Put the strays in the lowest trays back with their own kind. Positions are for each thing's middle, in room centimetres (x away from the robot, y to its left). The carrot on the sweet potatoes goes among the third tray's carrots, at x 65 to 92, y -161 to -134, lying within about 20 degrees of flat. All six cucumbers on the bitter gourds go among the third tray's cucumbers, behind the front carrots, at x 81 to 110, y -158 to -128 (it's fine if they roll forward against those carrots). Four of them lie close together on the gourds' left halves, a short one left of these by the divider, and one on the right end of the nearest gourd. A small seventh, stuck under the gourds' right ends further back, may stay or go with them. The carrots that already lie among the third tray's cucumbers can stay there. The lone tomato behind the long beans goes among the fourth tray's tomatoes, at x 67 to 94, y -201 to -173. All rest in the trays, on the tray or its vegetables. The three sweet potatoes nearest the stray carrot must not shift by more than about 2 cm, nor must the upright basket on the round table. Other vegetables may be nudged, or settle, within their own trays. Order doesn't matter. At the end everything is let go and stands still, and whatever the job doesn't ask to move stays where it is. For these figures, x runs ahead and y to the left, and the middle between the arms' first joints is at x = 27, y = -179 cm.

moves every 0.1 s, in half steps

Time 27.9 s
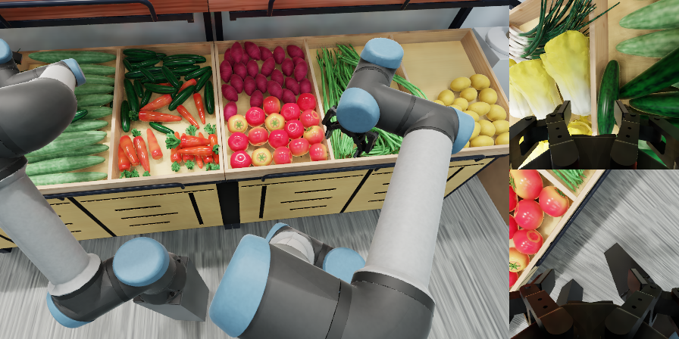C558 R562667371500600496572498430085 L285686436443578526582554517051

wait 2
L498512499496500500500
L497524501491500499500
L497534501487500499500
L499534502487500499500
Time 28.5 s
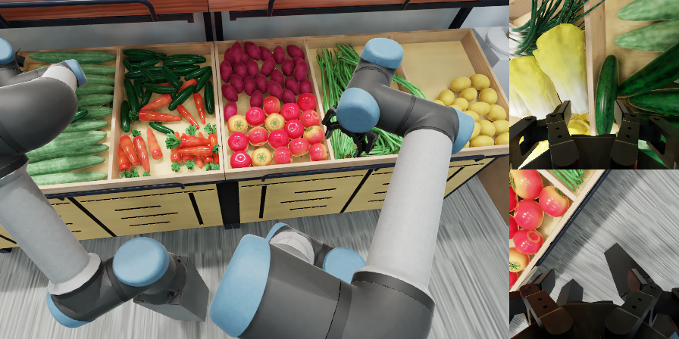C558 R562667371500600496572498430085 L285689436443579523582555515051

L499534502487502499500
L499522502491502499500
L499522502491502499500
L502524501491500499500
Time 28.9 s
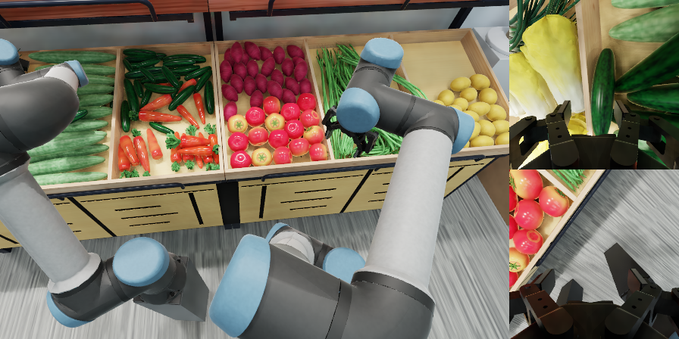C558 R562667371500600496572498430085 L284695435444581517583555511051

L501534503487502499500
L501534503487502499500
L499532502487502499500
L496532502491500499500
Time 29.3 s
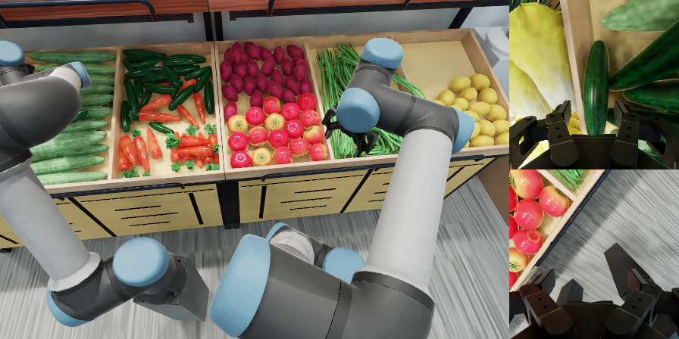C558 R562667371500600496572498430085 L284701435444582511583555506051

L491530504494500499500
L488530504
L486530503496502500500
L486530503
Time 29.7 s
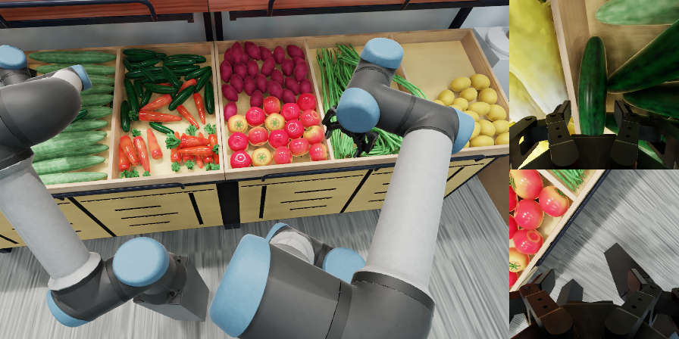C558 R562667371500600496572498430085 L281706436445583509583555505051

L489522503
L492514502
L494508501
L497504501498500499485
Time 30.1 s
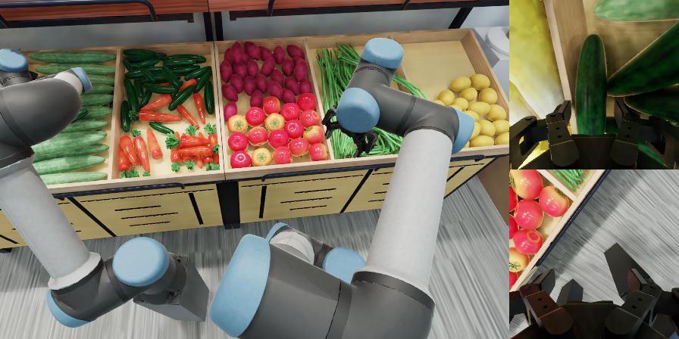C558 R562667371500600496572498430085 L280709436445583509583555504051

L500502500498500499485
L500500500498500499487
hold
hold
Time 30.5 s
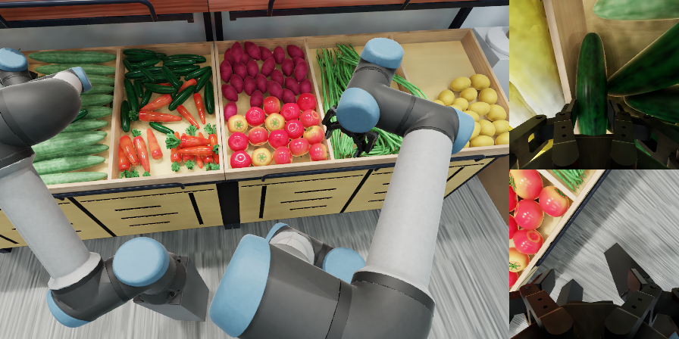C558 R562667371500600496572498430085 L280709436445583508584555504037

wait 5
L502500501500500500495
L502500501500500500495
L500500500500500500495
hold
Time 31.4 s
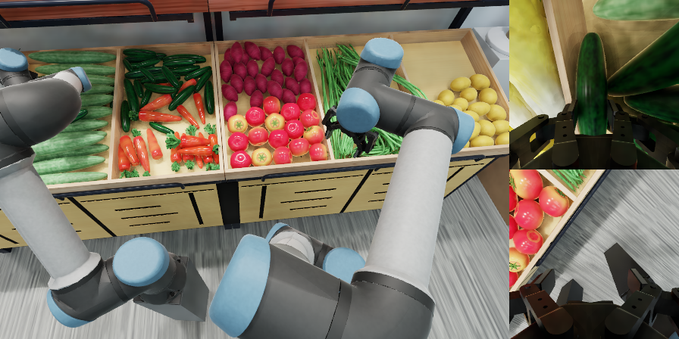C558 R562667371500600496572498430085 L280709436445583508584555504034

hold
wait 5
L500500500500500500482
L500500500500500500482
L500500500500500500482
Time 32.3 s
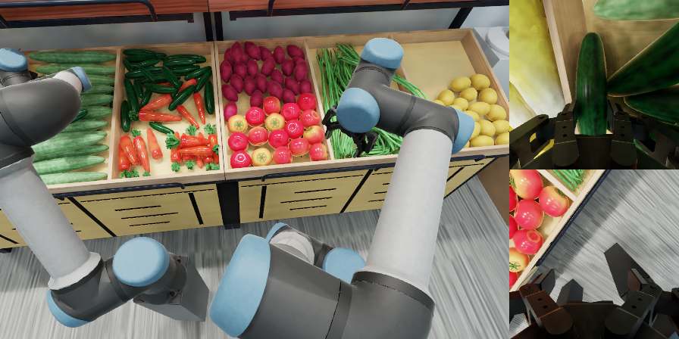C558 R562667371500600496572498430085 L280709436445583508584555504034

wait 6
L500488500503500499490
L500476500506500501490
L501466498509500501490
L499462497508500502490
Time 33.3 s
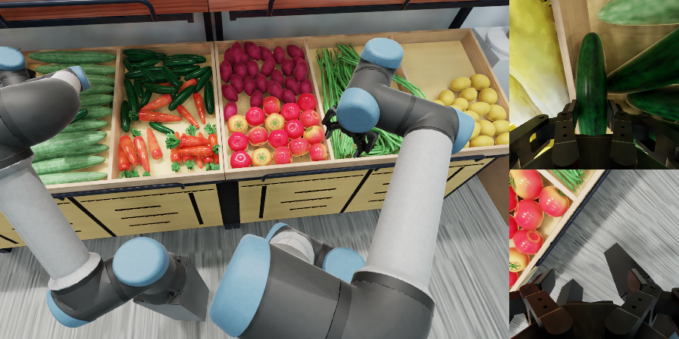C558 R562667371500600496572498430085 L280706436445583511583555505034

L499460497507500500490
L499460497513500501490
L499460494520500503490
L499458494526500504490
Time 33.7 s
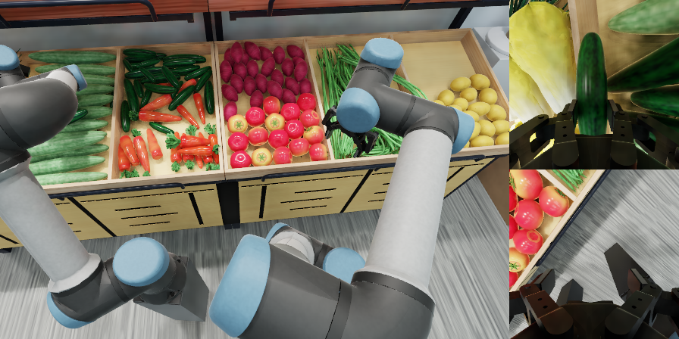C558 R562667371500600496572498430085 L280700436444581518583555510034

L498468496517500503490
L500470496518498502490
L499468494520498503490
L500458493526500504490
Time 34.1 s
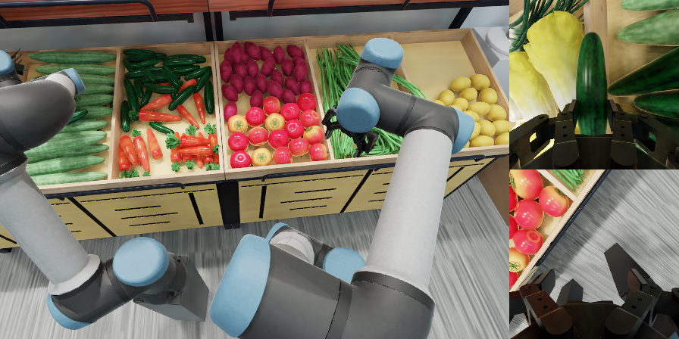C558 R562667371500600496572498430085 L280696435443578527582554517034

L499468494517500503490
L500470496517500503490
L500468496520500503490
L500458493527500502490
